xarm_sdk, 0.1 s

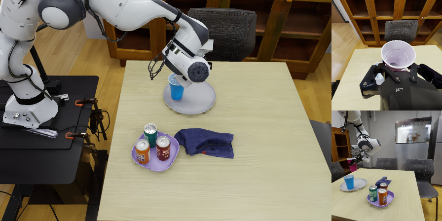R 663 179 222, 6 83 -56, 100 -7 0, 72. Camera 542 -783 1003, 0 66 -75, 100 0 0
arm.set_servo_cartesian([663.0, 179.3, 222.2, -179.8, -55.9, 85.9])
arm.set_gripper_position(694)

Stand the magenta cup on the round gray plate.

arm.set_servo_cartesian([719.6, 188.4, 152.9, -180.0, -56.4, 88.4])
arm.set_gripper_position(693)
